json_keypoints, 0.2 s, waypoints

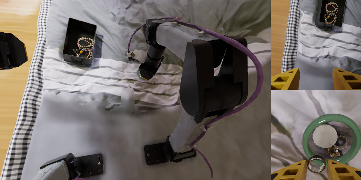R 330 -144 29, -12 7 -99, 77 -62 -14, 21. L 277 218 318, 50 -1 -87, -1 -100 1, 39. Camera 72 -4 591, 32 -12 -94, -15 -99 8
{"right": {"points": [344.8, -152.9, 147.5, 314.5, -131.6, 31.6, 345.8, -156.8, 25.9]}, "left": {"points": [217.9, 219.1, 422.3, 277.0, 188.4, 318.3, 277.8, 247.0, 317.9]}}

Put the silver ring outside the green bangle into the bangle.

{"right": {"points": [349.6, -150.3, 143.1, 329.0, -131.8, 25.5, 351.8, -150.0, 22.3]}, "left": {"points": [217.5, 218.9, 422.0, 277.0, 188.7, 318.2, 277.9, 246.4, 317.9]}}
